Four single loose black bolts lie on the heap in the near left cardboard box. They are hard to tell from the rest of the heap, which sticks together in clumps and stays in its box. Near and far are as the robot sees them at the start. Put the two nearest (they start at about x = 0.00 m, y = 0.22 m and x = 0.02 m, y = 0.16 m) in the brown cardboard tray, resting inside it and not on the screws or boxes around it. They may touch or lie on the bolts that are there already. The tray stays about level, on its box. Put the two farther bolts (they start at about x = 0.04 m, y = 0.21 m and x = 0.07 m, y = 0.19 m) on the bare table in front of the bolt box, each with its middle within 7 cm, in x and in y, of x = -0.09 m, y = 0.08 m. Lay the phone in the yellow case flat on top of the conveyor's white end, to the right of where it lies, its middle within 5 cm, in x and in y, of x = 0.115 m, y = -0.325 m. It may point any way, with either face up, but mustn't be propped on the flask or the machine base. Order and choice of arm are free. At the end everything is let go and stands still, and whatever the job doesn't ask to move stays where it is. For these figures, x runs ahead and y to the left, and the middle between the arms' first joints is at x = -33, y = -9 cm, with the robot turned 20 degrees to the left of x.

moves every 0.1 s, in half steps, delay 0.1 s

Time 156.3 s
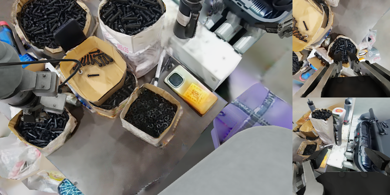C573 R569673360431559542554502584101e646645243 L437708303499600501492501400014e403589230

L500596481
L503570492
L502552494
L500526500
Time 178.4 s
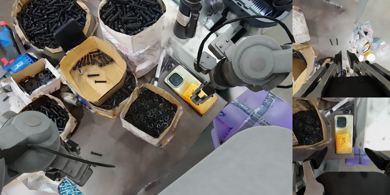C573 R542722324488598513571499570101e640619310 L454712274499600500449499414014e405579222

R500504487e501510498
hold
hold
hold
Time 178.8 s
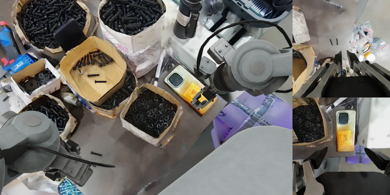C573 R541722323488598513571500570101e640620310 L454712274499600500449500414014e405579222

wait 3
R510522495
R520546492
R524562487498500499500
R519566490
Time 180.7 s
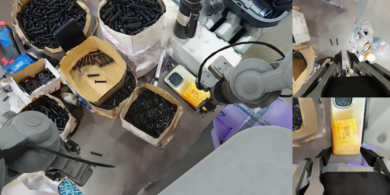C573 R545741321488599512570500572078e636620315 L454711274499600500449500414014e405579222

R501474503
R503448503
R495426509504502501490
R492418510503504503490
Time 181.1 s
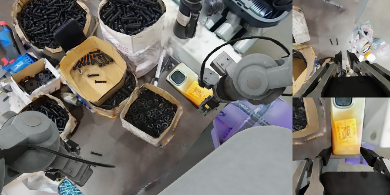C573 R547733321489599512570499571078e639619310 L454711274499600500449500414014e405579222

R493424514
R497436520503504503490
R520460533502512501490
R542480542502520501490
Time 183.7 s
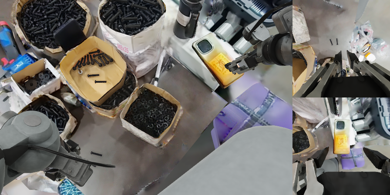C573 R562700341478592533583499556095e651602267 L454711274499600500449500414014e405579222

R502494501
hold
hold
hold
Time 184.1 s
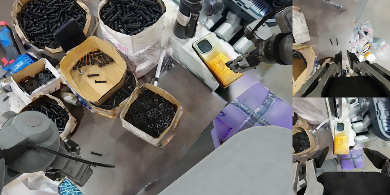C573 R562700342478591534583499556095e651602265 L454711274499600500449500414014e405579222

hold
hold
hold
hold
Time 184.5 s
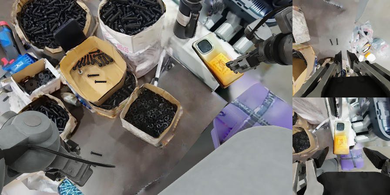C573 R562700341478592534582499557095e651602265 L454711274499600500449500414014e405579222

hold
hold
hold
hold
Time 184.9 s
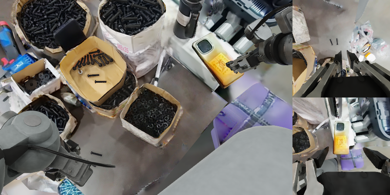C573 R562700342478592534582499557095e651602265 L454711274499600500449500414014e405579222

hold
hold
hold
hold
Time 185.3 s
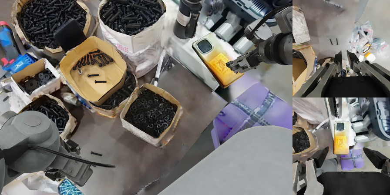C573 R562700342478592534582499557095e651602265 L454711274499600500449500414014e405579222

done
